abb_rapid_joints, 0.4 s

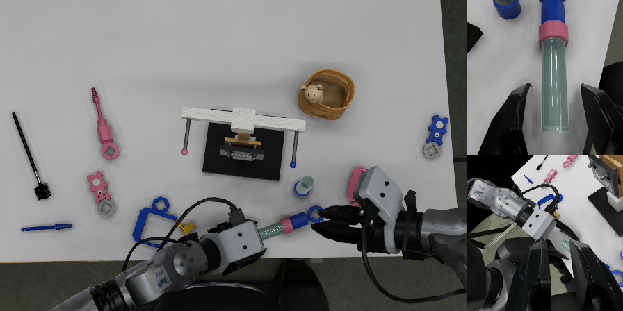R joints 12 -75 -12 -32 74 40 47, 172 -120 202, 15 86 -49, 77 -42 -49, 17. L joints -14 36 -56 -19 -12 33 -8, 160 -37 16, 27 -71 -65, -94 -34 -2, 39. Camera 109 0 1028, 18 0 -98, -1 -100 0
T_ROB_R: MoveAbsJ [11.8,-74.9,-12.1,-31.8,73.8,40.5,46.7], vmax, fine, tool0;
T_ROB_R: g_MoveTo 17.1;
T_ROB_L: MoveAbsJ [-13.8,36.2,-56.2,-19.1,-12.2,33.2,-7.6], vmax, fine, tool0;
T_ROB_L: g_MoveTo 39.3;

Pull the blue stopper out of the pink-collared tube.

T_ROB_R: g_MoveTo 17.6;
T_ROB_L: MoveAbsJ [-14.5,34.8,-56.6,-16.7,-11.7,32.0,-7.7], vmax, fine, tool0;
T_ROB_L: g_MoveTo 33.5;
